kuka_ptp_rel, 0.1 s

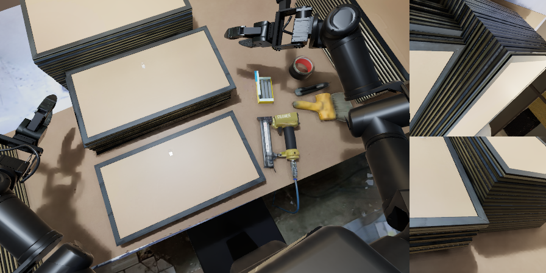R joints -53 -38 20 -60 -100 63 -17, 667 -256 201, 62 52 -59, -3 -73 -68, 91. L joints -54 35 -1 -45 52 57 -26, 712 375 199, 80 -48 -36, -9 -68 73, 91. Camera 246 45 803, 22 -11 -97, -43 -90 0

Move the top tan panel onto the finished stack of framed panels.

END
